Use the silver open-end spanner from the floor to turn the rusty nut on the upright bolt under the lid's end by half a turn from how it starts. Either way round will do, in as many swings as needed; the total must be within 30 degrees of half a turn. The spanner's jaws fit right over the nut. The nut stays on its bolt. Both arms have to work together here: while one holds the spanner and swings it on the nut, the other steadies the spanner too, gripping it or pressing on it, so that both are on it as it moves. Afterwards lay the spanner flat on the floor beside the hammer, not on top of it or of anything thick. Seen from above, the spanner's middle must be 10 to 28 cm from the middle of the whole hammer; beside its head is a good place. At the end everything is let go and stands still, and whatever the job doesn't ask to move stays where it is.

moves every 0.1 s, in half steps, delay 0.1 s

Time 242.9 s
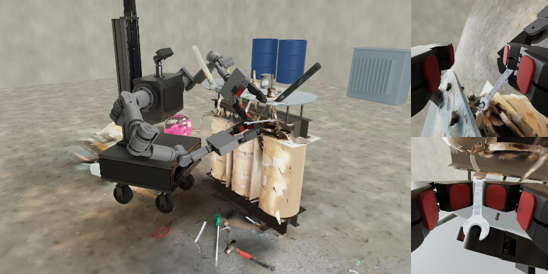C520 R571626646588467534465502594001e420632579 L563604637540538416449585514106e510554797

R496498508500514500499 L494500513506500500500
R495498510500514500499 L493502515506500500500
R497500510500512500499 L494500513506500500500
R498498507502510499499 L495500510506500500500
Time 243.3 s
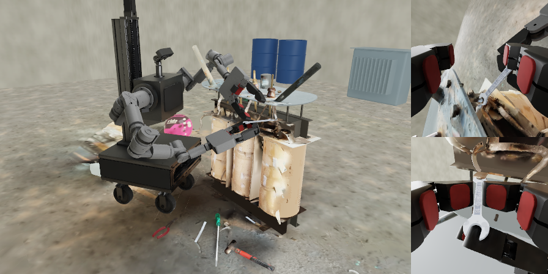C520 R570626647591466526473502596001e420635581 L561604639540542418449584518106e509552798

R496500508503510501499 L497500510506500500500
R498500507501510502499 L497502510
R498500507500508500499 L496502508504502501500
R498500505500508500499 L496500508
